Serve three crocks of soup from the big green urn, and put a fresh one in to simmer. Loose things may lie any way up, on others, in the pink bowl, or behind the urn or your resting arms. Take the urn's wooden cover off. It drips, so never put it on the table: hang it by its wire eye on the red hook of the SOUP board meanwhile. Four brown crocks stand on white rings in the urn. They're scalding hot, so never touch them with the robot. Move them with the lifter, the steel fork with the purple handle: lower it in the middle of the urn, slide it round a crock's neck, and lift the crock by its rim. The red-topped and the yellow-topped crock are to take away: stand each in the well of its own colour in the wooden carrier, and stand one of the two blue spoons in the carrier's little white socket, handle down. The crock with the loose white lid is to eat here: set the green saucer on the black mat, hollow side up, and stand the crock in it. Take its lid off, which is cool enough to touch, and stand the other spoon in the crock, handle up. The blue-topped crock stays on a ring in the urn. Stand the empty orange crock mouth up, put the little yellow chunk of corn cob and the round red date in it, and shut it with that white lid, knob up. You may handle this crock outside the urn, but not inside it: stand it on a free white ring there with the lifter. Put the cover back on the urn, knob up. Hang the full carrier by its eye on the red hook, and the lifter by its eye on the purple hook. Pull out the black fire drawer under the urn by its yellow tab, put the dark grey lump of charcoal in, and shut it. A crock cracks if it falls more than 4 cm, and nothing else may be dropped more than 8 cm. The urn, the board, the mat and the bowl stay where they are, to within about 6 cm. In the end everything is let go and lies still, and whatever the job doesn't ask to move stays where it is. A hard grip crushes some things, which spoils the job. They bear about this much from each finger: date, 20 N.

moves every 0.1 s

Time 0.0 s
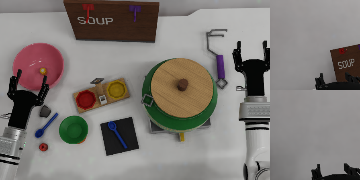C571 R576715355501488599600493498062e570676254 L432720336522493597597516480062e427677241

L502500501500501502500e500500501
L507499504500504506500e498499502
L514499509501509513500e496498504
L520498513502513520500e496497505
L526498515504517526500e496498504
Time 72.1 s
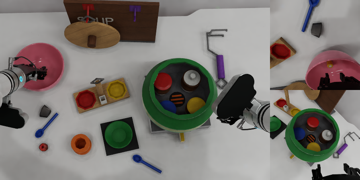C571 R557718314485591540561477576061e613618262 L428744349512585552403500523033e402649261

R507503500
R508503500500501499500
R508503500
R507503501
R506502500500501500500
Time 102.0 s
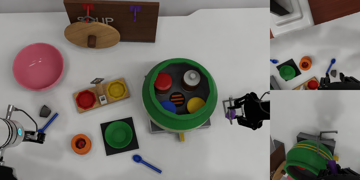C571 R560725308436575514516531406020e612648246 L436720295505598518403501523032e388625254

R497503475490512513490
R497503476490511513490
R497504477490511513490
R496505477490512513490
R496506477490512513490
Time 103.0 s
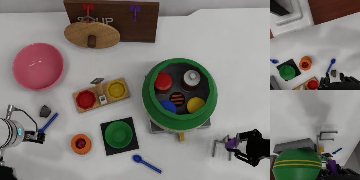C571 R559733289418554519478501403020e608658234 L436720295505598518403501523032e388625254

R497507499
R497506501
R498506500
R498506499500500501490
R498505499
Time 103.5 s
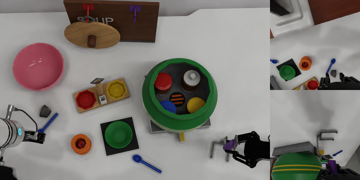C571 R559736289418553520477501403020e606660236 L436720295505598518403501523032e388625254

R498504500
R499502501
hold
hold
hold
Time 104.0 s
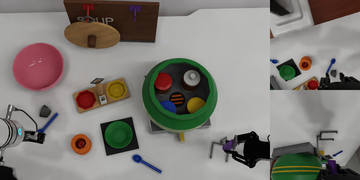C571 R558737289417553520477500403020e605661237 L436720295505598518403501523032e388625254

hold
R499500500500500500515
R499500500500500500515
R500501499500500500512
hold
hold
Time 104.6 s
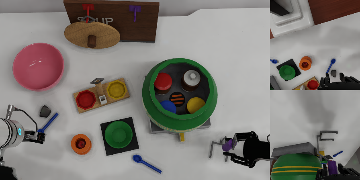C571 R558737289417553520477501403033e605661238 L436720295505598518403501523032e388625254

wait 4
R507495498
R513491497
R520486497501498499500
R521483496501494498500
R515482499503489497500
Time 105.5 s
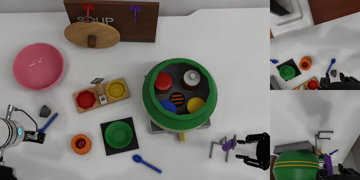C571 R565731287417554515483502401033e608657241 L436720295505598518403501523032e388625254

R507484500505485497500
R502485501505482497500
R501485502505481496500
R500485504506481496500
R500486503505482496500
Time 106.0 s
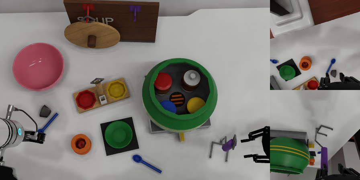C571 R566724286419558493516511402033e607651255 L436720295505598518403501523032e388625254

R500485503505482496500
R500485503506481496500
R500486502505481495500
R499486502505481495500
R499485503506481496500
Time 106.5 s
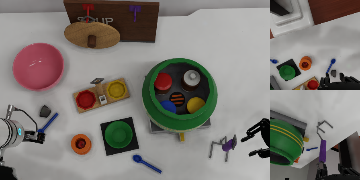C571 R566717286429565472549517414033e604644265 L436720295505598518403501523032e388625254

R499486503506481496500
R499486504505481496500
R498486504505481496500
R497486504506481496500
R497486504506481496500
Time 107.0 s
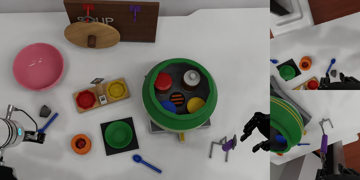C571 R565711287446573457576520438033e600638272 L436720295505598518403501523032e388625254

R497487504505482496500
R495487505505481497500
R495489505506481496500
R493490506506481496500
R492492507505481496500
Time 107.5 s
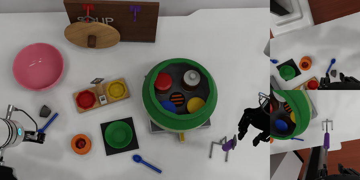C571 R563705288468580449593518469033e595633279 L436720295505598518403501523032e388625254

R490495507505481496500
R490499507506481497500
R491502507505481497500e483489513
R491506507505481496500e482490513
R490508508506481497500
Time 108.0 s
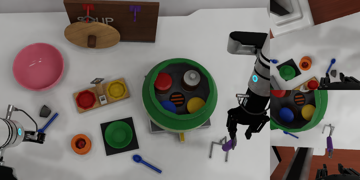C571 R559707291491586449599513504033e586629285 L436720295505598518403501523032e388625254

R493511506506481497500
R495512504506481496500
R496512503505481497500
R498511503504484497500
R498508503504489498500
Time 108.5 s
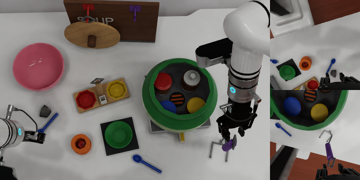C571 R557713292510590457594506535033e581630287 L436720295505598518403501523032e388625254

R498506503503490499500
R500506502503490498500
R499507502503490498500
R498505502502493499500
R498504502502494499500
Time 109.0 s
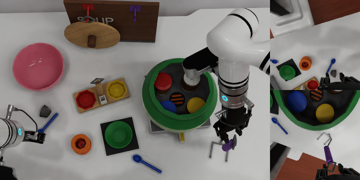C571 R557716292519591463587501549033e579631288 L436720295505598518403501523032e388625254

R499504502503493499500
R499503502502496500500
hold
hold
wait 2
R501507498
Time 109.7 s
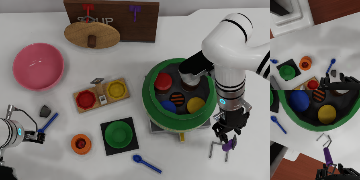C571 R557717292521592466585500553033e579632288 L436720295505598518403501523032e388625254

R503514495
R504519492
R504521491
R504518492
R503514494
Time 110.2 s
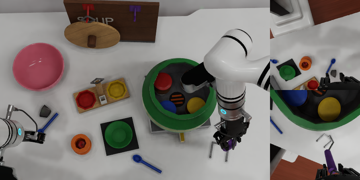C571 R560726289521591466585500553033e581636286 L436720295505598518403501523032e388625254

R501509496
R500505497
R500502499500501500494
R500501500500501500495
hold
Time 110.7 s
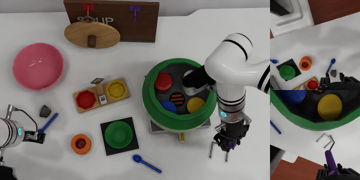C571 R560728288521591466585500552029e581637285 L436720295505598518403501523032e388625254

hold
hold
hold
R500500500500500500471
R500500500500500500471
R500500500500500500481
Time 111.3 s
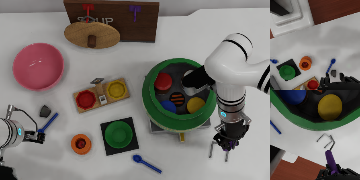C571 R560728288521591466585500552020e581637285 L436720295505598518403501523032e388625254

R500500500500500500481
R500500500500500500481
R500494500
R500489500
R500480500
R500473501
R501476501
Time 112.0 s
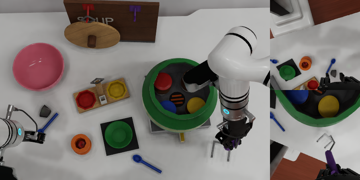C571 R560720288521591465585501552020e583633286 L436720295505598518403501523032e388625254

R501483501
R501491501
R500496501
hold
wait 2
R499490503500495500490
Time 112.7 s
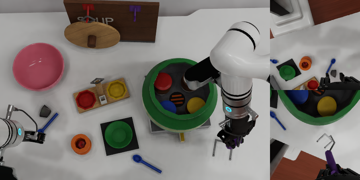C571 R560716288521591466585500553020e583630286 L436720295505598518403501523032e388625254

R498481504500490500490
R495471508500485500490
R494465510500482500490
R491463514501482500490
R490464515501481499490
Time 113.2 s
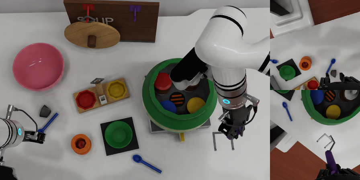C571 R557700293530591473566501575020e577622289 L436720295505598518403501523032e388625254

R487466518501481499490
R485468520500481500490e475468506
R483472523500481500490e472468504
R480473527502482500490
R479480528502482500490
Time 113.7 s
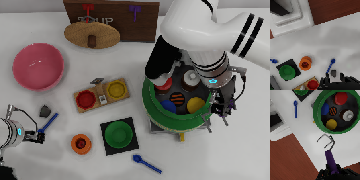C571 R548686304538591485536501593020e563609291 L436720295505598518403501523032e388625254

R480485528501482500490
R487491518501489500490
R485496518501489499490
R482498526500484499490e469492497
R484499519501489500490e476492496
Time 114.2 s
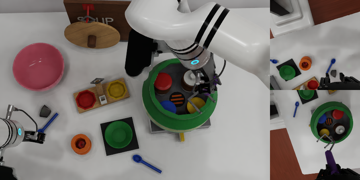C571 R540682315540591495511500599020e550606291 L436720295505598518403501523032e388625254

R483504518501490501490
R482512524500485500490
R487509516501490500490
R492517509501494500490
R493528510500493500490
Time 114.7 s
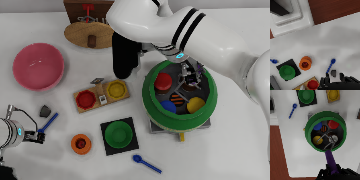C571 R533689323540592503493500600020e543609290 L436720295505598518403501523032e388625254

R495523506500495499490
R498521501
R501522501
R501523500
R501518500
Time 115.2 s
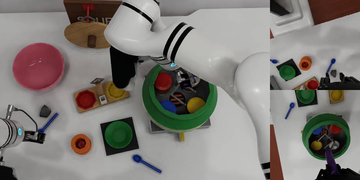C571 R532699324540591505490500599020e540615290 L436720295505598518403501523032e388625254

R501510500
R501508500
R500510501
R501510500
R501509500
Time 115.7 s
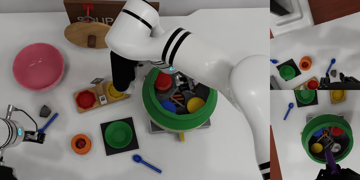C571 R532704324540591505490500599020e540618290 L436720295505598518403501523032e388625254

R501508501
R501506501
R501506500
R501507500
R501505500
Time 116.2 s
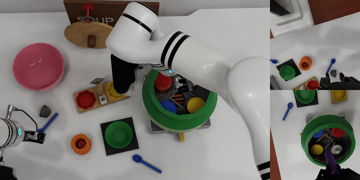C571 R532707324540591504490500599020e540620290 L436720295505598518403501523032e388625254

hold
hold
hold
R504501498
R507500495
R509499495
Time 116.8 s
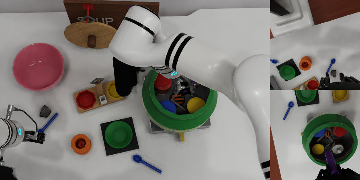C571 R534707323540591505490499599020e543619290 L436720295505598518403501523032e388625254

R509499495
R509500494
R509500494
R510500494
R510499494
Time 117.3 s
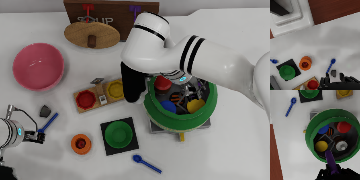C571 R538707320540591505490499599020e549618292 L436720295505598518403501523032e388625254

R509499494
R509500494
R509500494
R509500495
R506498497
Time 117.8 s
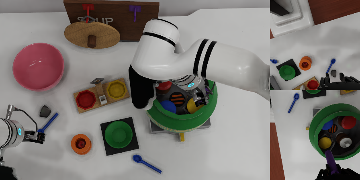C571 R541707317540591505490500599020e554617292 L436720295505598518403501523032e388625254

R503496499
R501494500
R500493500
R499490501
R499488501
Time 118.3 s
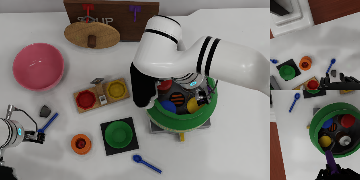C571 R542704317540591504490500600020e554616292 L436720295505598518403501523032e388625254

R489486510
R479485519
R479476515
R487467507
R494461504
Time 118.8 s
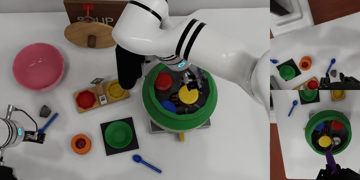C571 R535693322540591504490500599020e545611291 L436720295505598518403501523032e388625254

R498458502
R499458500
R500458501
R500475501
R499491501
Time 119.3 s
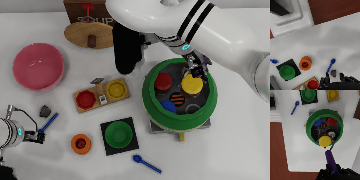C571 R535676323540591505490499600020e544602288 L436720295505598518403501523032e388625254

hold
hold
hold
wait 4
R496497501499495501490
R492494503499491501490
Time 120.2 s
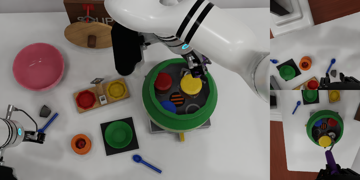C571 R534675323540592505485501599020e543601288 L436720295505598518403501523032e388625254

R487492505501486500490
R484491507501483500490
R481492508500482500490
R481493509501482500490
R479496508501481501490
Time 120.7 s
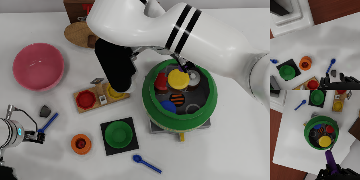C571 R525672326536592517455501589020e541599287 L436720295505598518403501523032e388625254

R480497509501481501490
R480499510501482500490
R479501509501482500490
R478504508500481500490
R479504508500481501490
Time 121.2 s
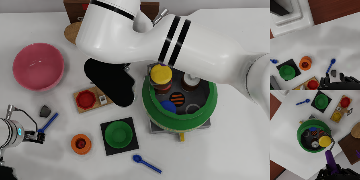C571 R514672329528592529427501568020e540598286 L436720295505598518403501523032e388625254

R480506508501482501490
R482508508501482501490
R483509508500482500490
R483510508500482500490
R482512507500482501490
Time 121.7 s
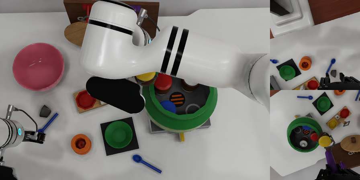C571 R504676333516592537408501539020e541600287 L436720295505598518403501523032e388625254

R483514506500482501490
R485515506500482501490
R486516506500482500490
R487516506500482500490
R487517505500482501490
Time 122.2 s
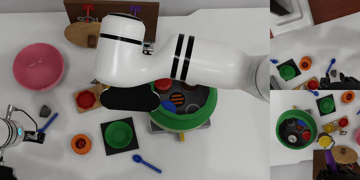C571 R496684335503592540400501505020e545604289 L436720295505598518403501523032e388625254

R489519505500482501490
R491519505500482501490
R492519504500482501490
R492520504500483501490
R493520504500483500490
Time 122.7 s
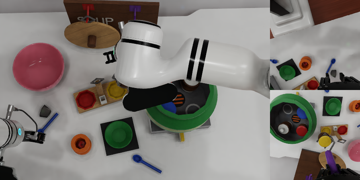C571 R491694337489592538405501470020e551610291 L436720295505598518403501523032e388625254

R492521503500482500490
R493522502500483501490
R494521501500486501490
R496514500499492501490
R495511500499496501490
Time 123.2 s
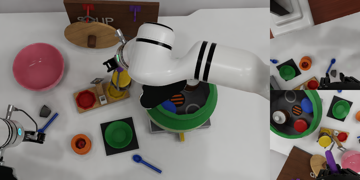C571 R488703338480592534415501447020e554617292 L436720295505598518403501523032e388625254

R494510499500497501490
R494511498500497501490
R495509499500497501490
R496507500
R496506500
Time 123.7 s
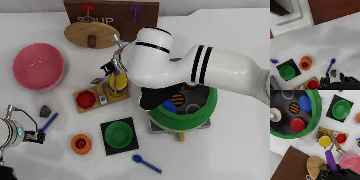C571 R486707337478592533417500444020e553620292 L436720295505598518403501523032e388625254

R496506499500499500490
R495506499
R496505500
R497502500
hold
